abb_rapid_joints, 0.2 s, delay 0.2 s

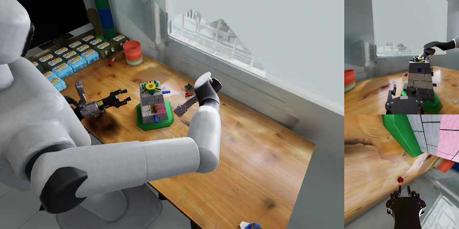R joints 69 27 -83 -55 -60 -43 7, 602 -47 70, 34 61 -71, -18 79 59, 22. L joints -13 61 85 -113 -17 -38 57, 344 140 107, 93 -35 9, -35 -94 0, 51. Camera 49 -447 735, 45 43 -78, 69 -73 0
T_ROB_R: MoveAbsJ [69.2,26.6,-82.5,-54.9,-60.4,-42.7,6.5], vmax, fine, tool0;
T_ROB_R: g_MoveTo 22.3;
T_ROB_L: MoveAbsJ [-13.3,60.9,84.7,-112.7,-17.3,-38.4,57.0], vmax, fine, tool0;
T_ROB_L: g_MoveTo 51.4;

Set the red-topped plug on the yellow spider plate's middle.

T_ROB_R: MoveAbsJ [71.2,24.9,-84.9,-53.9,-63.9,-44.1,8.2], vmax, fine, tool0;
T_ROB_R: g_MoveTo 23.5;
T_ROB_L: MoveAbsJ [-13.3,61.0,84.7,-112.7,-17.4,-38.5,56.9], vmax, fine, tool0;
T_ROB_L: g_MoveTo 52.0;
